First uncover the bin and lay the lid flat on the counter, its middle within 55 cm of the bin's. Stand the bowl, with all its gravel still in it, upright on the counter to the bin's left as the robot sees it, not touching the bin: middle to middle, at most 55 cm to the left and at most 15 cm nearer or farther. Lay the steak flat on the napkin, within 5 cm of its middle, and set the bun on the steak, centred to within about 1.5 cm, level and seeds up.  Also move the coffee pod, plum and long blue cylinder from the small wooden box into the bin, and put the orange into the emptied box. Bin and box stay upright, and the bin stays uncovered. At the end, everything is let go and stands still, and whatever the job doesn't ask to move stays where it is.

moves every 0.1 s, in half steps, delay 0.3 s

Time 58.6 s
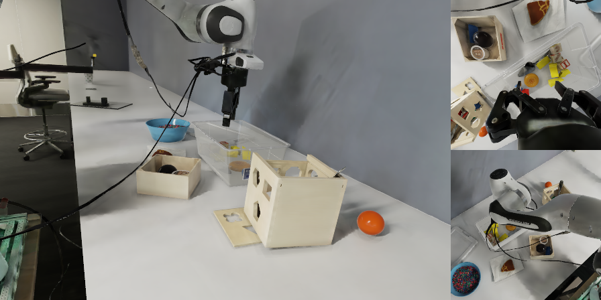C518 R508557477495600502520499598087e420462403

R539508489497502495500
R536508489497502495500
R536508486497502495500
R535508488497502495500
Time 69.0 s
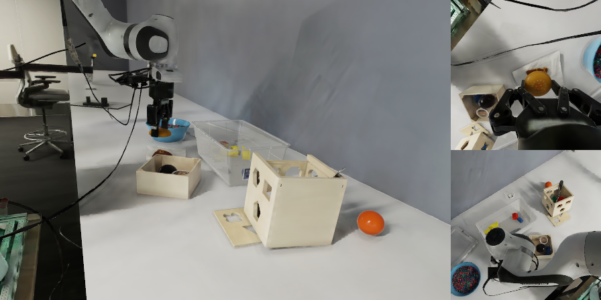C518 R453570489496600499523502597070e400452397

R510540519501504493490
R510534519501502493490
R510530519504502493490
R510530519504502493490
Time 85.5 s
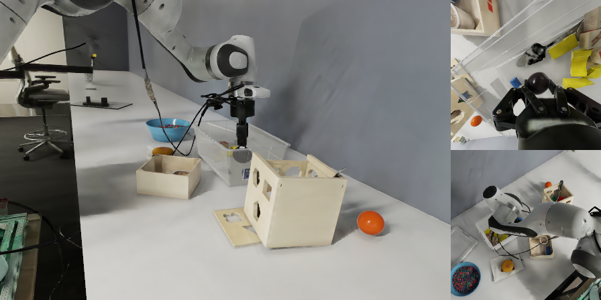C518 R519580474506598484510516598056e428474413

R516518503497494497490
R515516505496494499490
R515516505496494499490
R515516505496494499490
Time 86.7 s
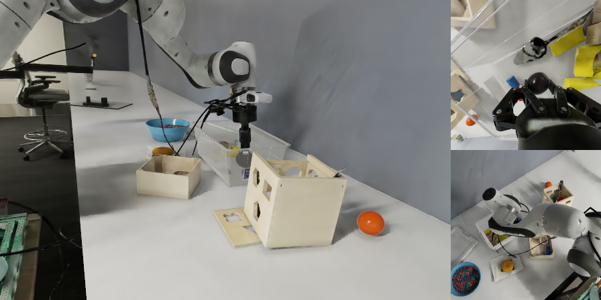C518 R522584475508598483508517598056e430477414

R498502499499500502514
R498500499499500502512
R498500499499500502512
R498500499499500502508
R497478503
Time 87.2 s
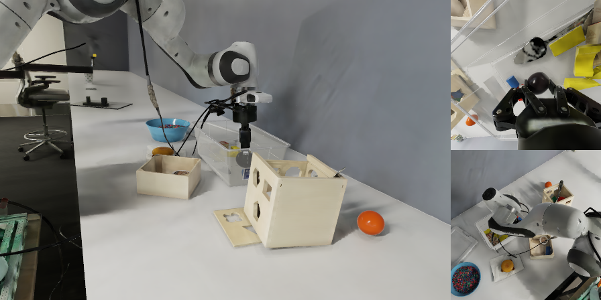C518 R522584475508598483508517598058e430477414

R496456507
R489418509
R481388510500502500500
R461366496500508500500
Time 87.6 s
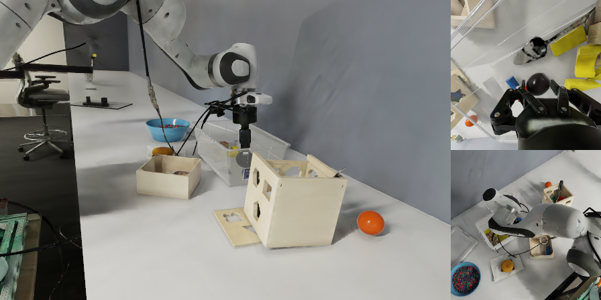C518 R522584475508598482508517598068e431478414

R442354481501512498500
R423378460503518500500
R411408441503524500500
R405438426503528500500
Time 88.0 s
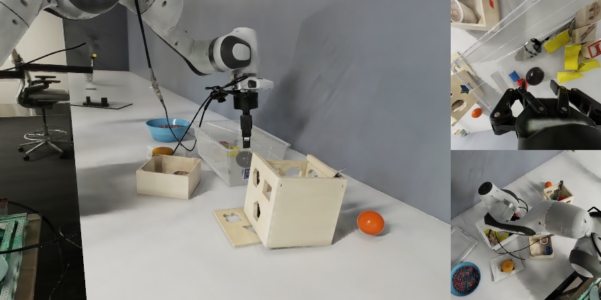C518 R522572477509598483508516598068e428475413

R400466414503530500500
R398480407501532498500
R401488406504530495500
R401494406505530494500
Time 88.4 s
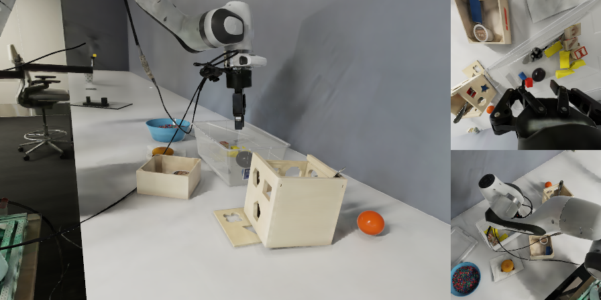C518 R515558473508598484516515598068e421465406

R401496406505530494500
R401496406507530495500
R403498408508530494500
R404502406508530494500
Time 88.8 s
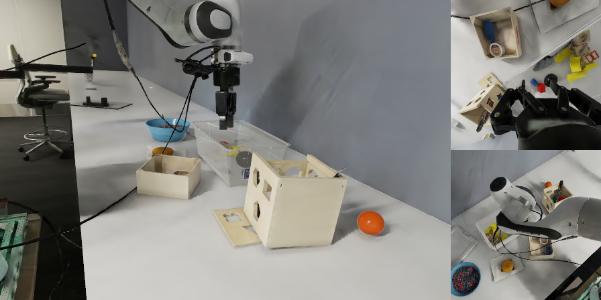C518 R504556462506598483528515595068e414457398

R404504409508530494500
R404512409508530494500
R410518414509528492500
R418522421508526494500
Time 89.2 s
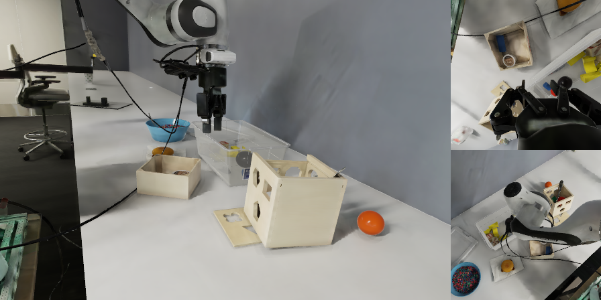C518 R496556452505599484538513591068e406451389

R429520433508522494500
R442524445507520495500
R456524456507516495500
R465526464507514495500
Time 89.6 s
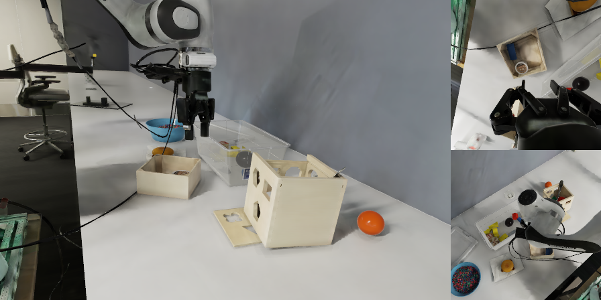C518 R485559441505599484550511586068e398447379

R471524469505512497500
R474522472505510497500
R477520475505510497500
R477518475505510497500
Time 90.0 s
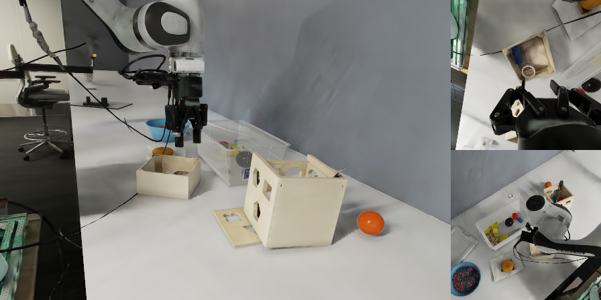C518 R481561437506599485553510584068e394446376

R477516475505510497500
R477512478505510497500
R480508480505508497500
R482502484505508497500
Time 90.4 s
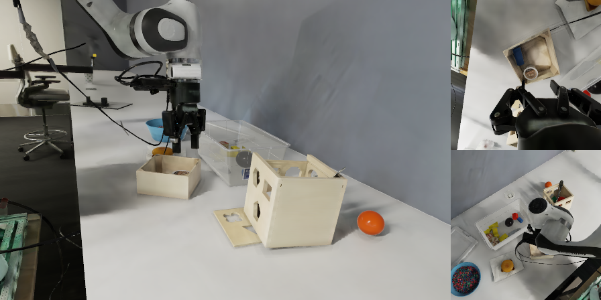C518 R480565435506599485555509583068e394446375

R483500486504508498500
R483500486504508498500
R483500486504508498500
R485500487504506498500
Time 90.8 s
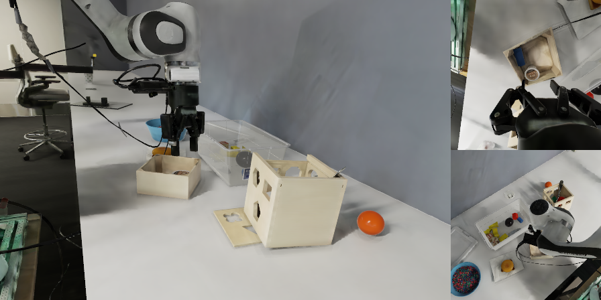C518 R479566434506599485555509583068e394446375

R487498491
R490498496
R495500503
R498500506
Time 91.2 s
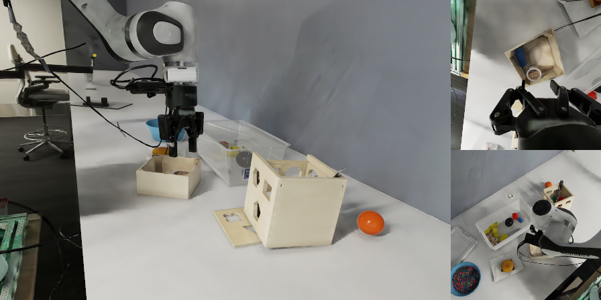C518 R478566432506599486558508581068e393446373

R502502504
R505502504
R504502501
R504502501
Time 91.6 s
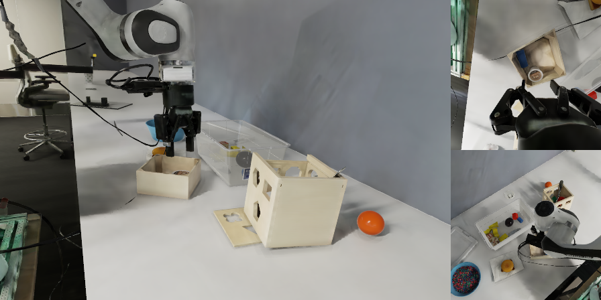C518 R477566432507599487558506581068e391445371

R504502501
R504502501
R504502501
R504502501
R504502501
R504502501
R506502502
R506500502
R503500503
hold
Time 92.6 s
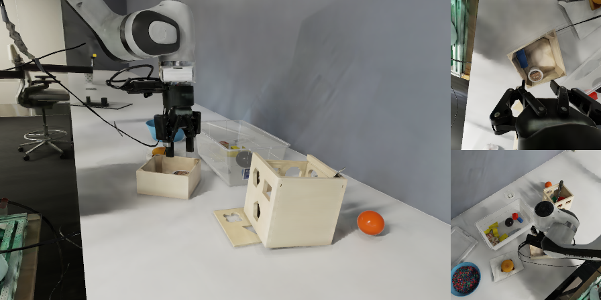C518 R476566432506599487558507581068e391445371

hold
hold
hold
R494510500500500500489
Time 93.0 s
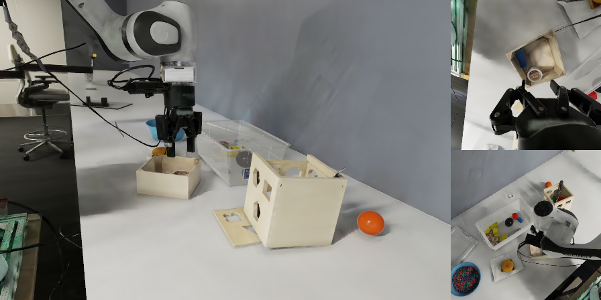C518 R477566432507599487558507581068e392446372

R492520501499500502489
R492540501499500502491
R490552499
R489556498
R489544498
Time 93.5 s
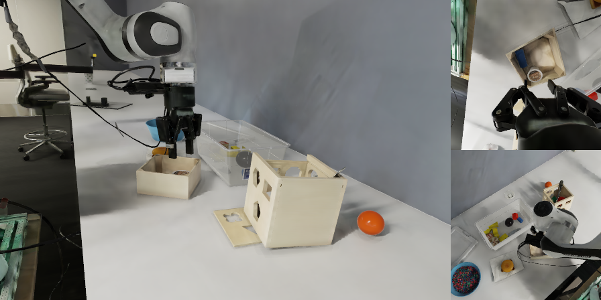C518 R477567432506599487558507581057e393446373

R491536495
R492528493
R494526492
R494524492
